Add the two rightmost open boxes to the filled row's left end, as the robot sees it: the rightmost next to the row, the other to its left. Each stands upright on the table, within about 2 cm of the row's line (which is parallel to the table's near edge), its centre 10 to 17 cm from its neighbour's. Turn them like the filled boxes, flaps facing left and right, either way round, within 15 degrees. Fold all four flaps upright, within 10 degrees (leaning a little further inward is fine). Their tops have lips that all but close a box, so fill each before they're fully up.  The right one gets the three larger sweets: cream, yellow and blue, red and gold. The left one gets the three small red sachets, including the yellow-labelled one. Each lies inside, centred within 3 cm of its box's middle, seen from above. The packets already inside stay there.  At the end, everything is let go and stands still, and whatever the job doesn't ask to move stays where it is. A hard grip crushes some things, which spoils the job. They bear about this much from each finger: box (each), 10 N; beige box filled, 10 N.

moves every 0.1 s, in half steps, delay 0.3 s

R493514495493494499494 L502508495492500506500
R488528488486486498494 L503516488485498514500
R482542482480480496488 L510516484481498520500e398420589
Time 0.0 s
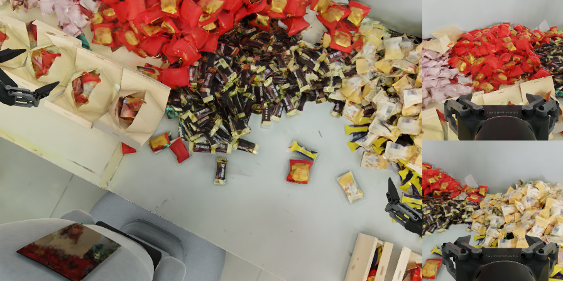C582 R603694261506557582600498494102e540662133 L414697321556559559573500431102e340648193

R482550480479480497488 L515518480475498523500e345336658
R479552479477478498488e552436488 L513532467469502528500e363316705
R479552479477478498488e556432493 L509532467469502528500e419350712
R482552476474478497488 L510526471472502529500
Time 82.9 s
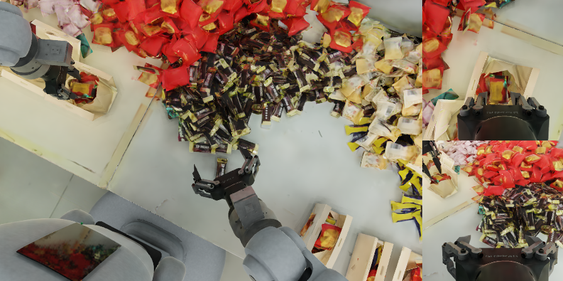C582 R499711277467570563589500546101e585624171 L422726315511599499491500400046e381564311

R448500536499486503500 L498444501
R448500534499486503500 L494436492501502497495
R448500534496486502500 L483446479500504496495
R446500535496486502500 L472472465498506492490e440480458
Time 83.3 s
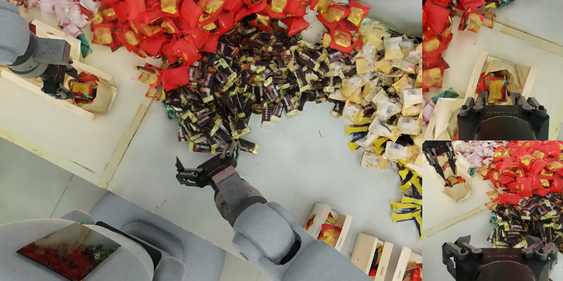C582 R489711282460570559584502554101e585629182 L422720315511599499491500400046e378561308

R447498537499486503500 L465492459497506488490e433498466
R448500534499486503500 L461502450496504487490
R448500534499488503500 L462502454498506487490
R446500535499488503500 L462502454497506488490
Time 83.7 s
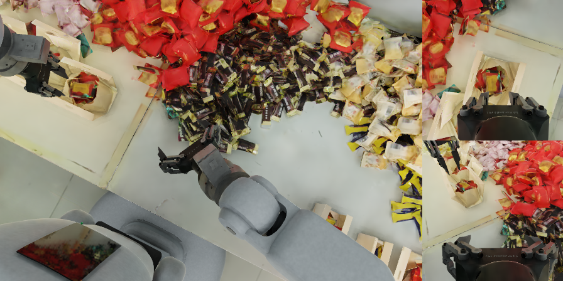C582 R477711288453571552577505563101e584634198 L416714309517598497486500401034e369555299

R446500535496486502500e483498581 L463500456497506488490
R448500536496486502500e481490585 L477500475499502494490
R450502535498486501500 L493500490499500498490
R448504531499486503500 L502498499500500500491
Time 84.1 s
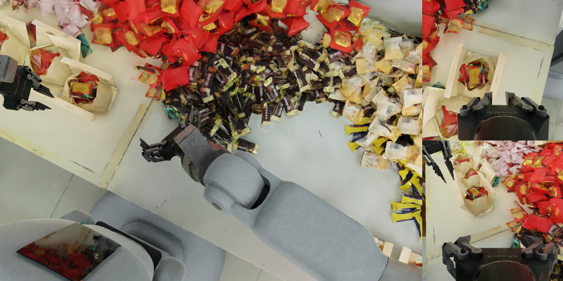C582 R466711294446571546571508570101e581637211 L409714300525597495482500402021e363554295

R447504532497486504500 L502500499500500500493
R448504534496486502500e469480579 L501500502500500500495
R448502536498488501500e466472583
R450502535500486500500
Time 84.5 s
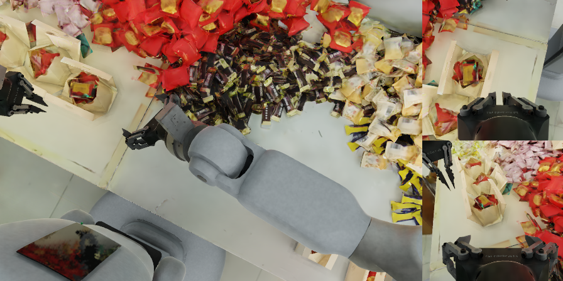C582 R456711299441570539564511576101e576636224 L408714300525597495482499402010e362554294

R448504531496486502500
R448504536496488502500
R448502536498488501500e454480566
R447500537499488503500e451474565
